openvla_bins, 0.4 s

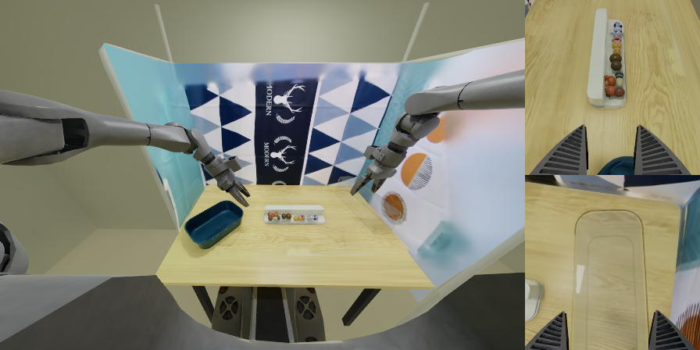R 478 78 697, -3 73 68, 99 -8 13, 101. L -74 114 688, 56 71 42, 0 51 -86, 59. Base. Camera 578, 0 -86 -51

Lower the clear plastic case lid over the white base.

48 126 124 129 50 85 203 128 128 128 128 128 128 127 128 128 128
